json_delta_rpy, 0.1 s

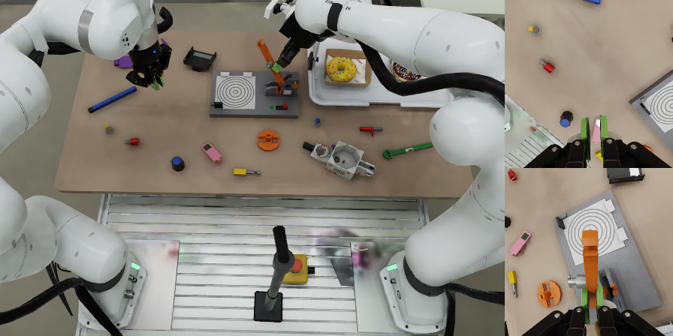R 520 -31 151, -8 47 -88, 91 -33 -26, 12. L 411 284 212, 1 0 -100, 79 -61 1, 16. Camera -208 25 1051, 42 1 -91, 2 -100 0

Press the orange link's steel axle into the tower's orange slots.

{"right": {"position": {"x": 1.2, "y": 1.8, "z": -3.0}, "rotation": {"roll": 0.9, "pitch": -2.9, "yaw": 3.1}, "grip": 0.00}}
